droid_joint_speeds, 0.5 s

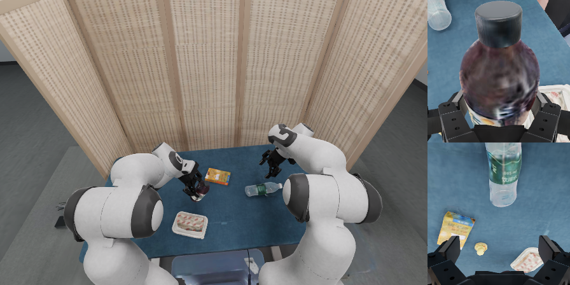R joints -9 12 1 -118 31 115 8, 542 -227 213, -10 49 -87, -98 -20 0, 85. L joints -23 0 19 -139 -42 122 85, 430 112 184, -16 -55 -82, -96 27 1, 64. Camera -121 -5 1103, 70 5 -71, 4 -100 -3

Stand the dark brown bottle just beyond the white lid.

[0.00, 0.00, 0.00, 0.00, 0.00, 0.00, 0.00, 0.00, 0.37, 0.47, 0.22, 0.36, -0.30, -0.87, 0.59, 0.71]
